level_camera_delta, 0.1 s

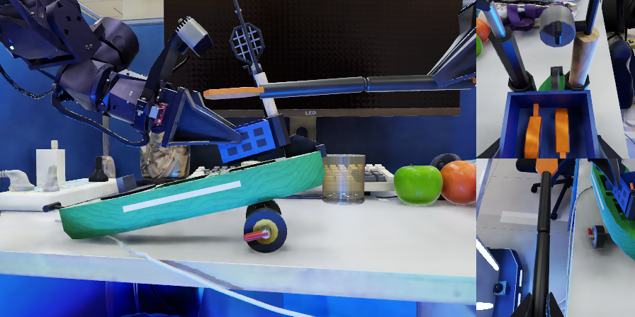R 159 -51 278, -80 60 2, 4 1 100, 11. L -8 -12 413, 95 32 2, -1 10 -100, 60. Camera 111, 0 4 100, 100 0 0

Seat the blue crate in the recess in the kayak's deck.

R500500500500500500489 L501489499503502497459
